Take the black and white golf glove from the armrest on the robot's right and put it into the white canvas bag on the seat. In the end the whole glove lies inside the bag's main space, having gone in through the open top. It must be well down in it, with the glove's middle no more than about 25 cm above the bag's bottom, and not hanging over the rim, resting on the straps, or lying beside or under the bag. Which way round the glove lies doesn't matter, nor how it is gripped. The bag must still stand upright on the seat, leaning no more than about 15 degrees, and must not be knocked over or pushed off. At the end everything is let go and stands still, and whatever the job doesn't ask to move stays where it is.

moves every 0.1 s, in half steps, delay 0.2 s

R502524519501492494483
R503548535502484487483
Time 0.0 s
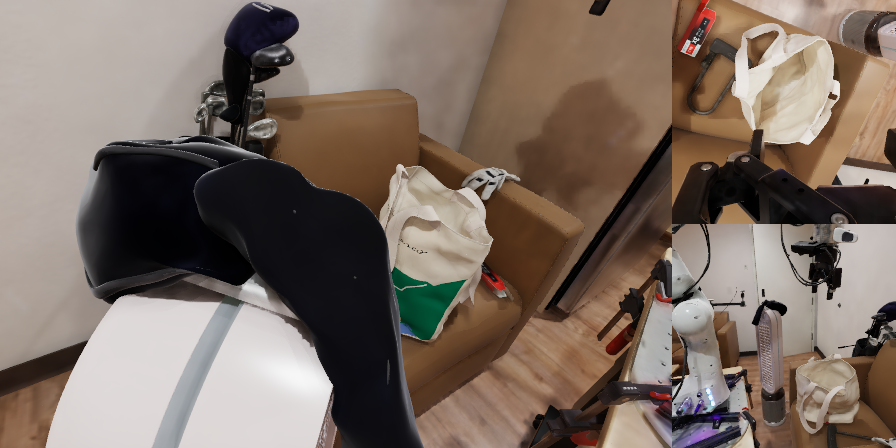C536 R605506409480597487439477424088e676435313

R505570554503478481485
R504562555503480481494
R504566564503478479500
R504566569506476478500
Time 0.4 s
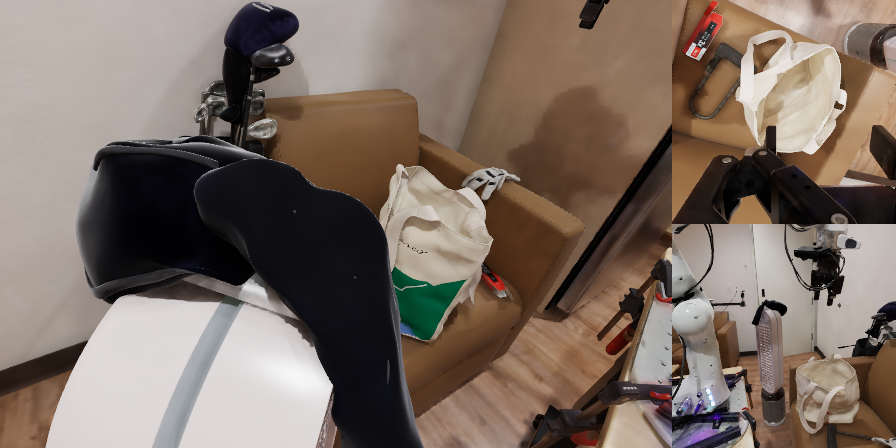C536 R605512412485598486443480421070e673434317

R506570574506474478500
R503556562504478482500
R502558563505476480500
R505560567505476480500
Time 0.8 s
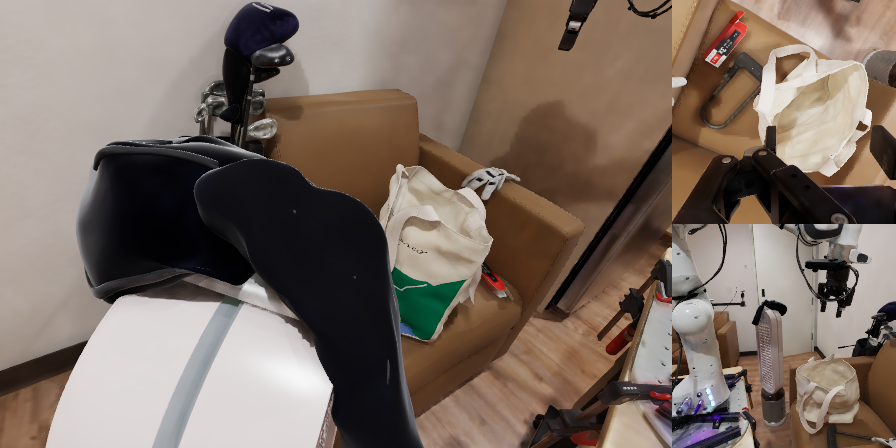C536 R606523419496599486450486415070e664434325

R505568572506472478500
R503556562506478483500
R504560564505476480500
R506562565506476478500
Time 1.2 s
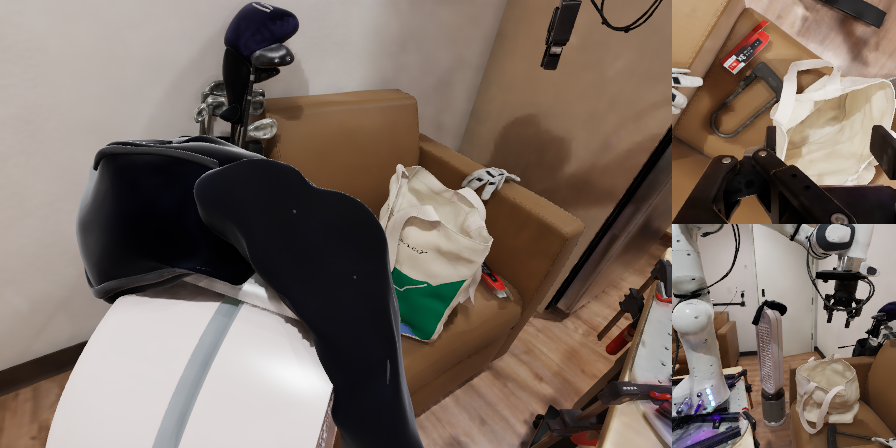C536 R606532426506599487458490410070e657436333

R506568570507472477500
R504556560504478482500
R503560562505476480500
R503564566505474480500
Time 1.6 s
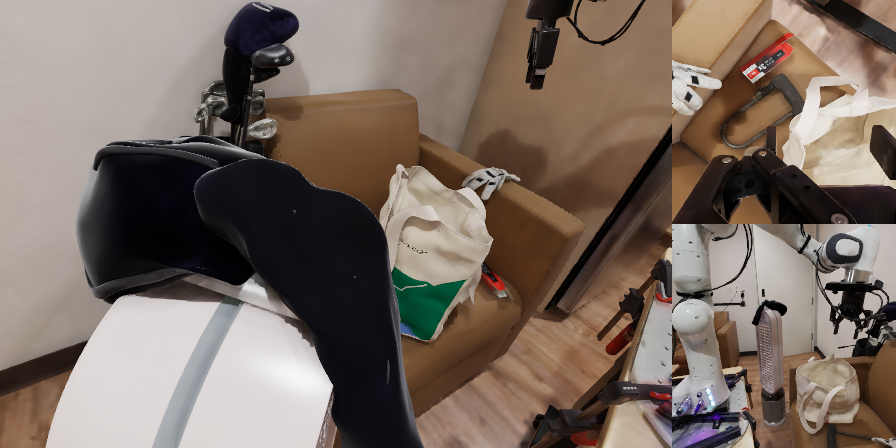C536 R607542433517598489467495406070e649439340

R503570571506472478500
R502558559504478482500
R501562561505476480500
R502564563505474480500
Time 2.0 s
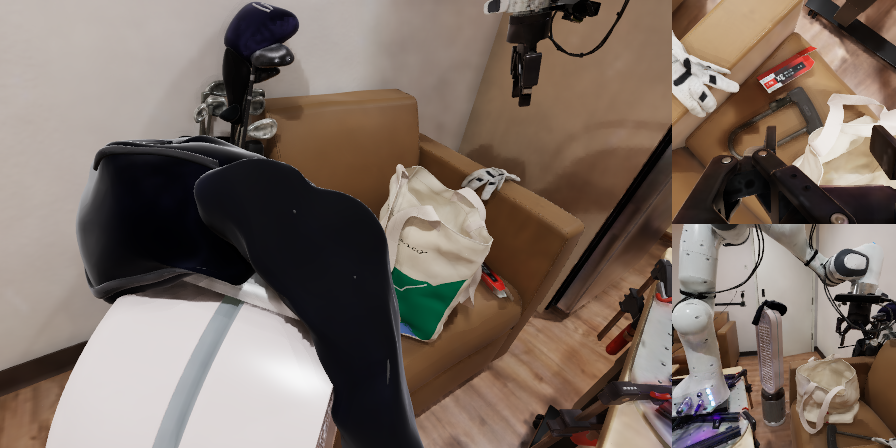C536 R608552441527596493478499403070e642444347

R501570570506472478500
R500556558504476482500
R501560561505476480500
R500564563505474480500
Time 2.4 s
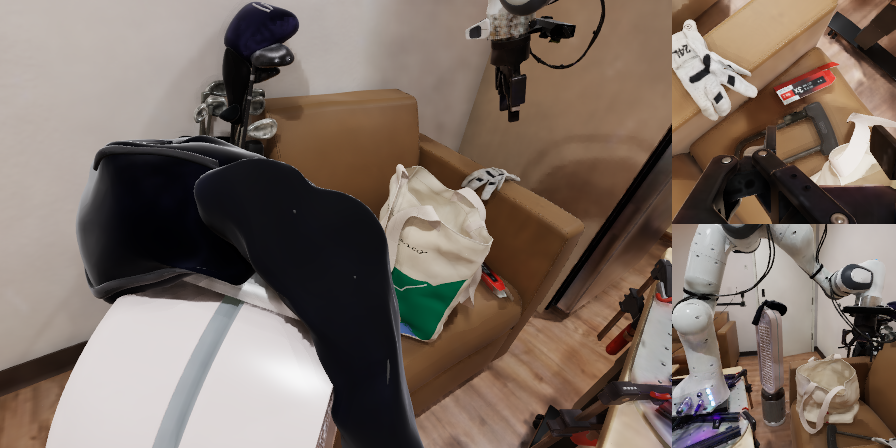C536 R609562447536593497489501401070e635449353

R502570568504472478500
R501558556505476480500
R500564558505476480500
R500566563505474480500
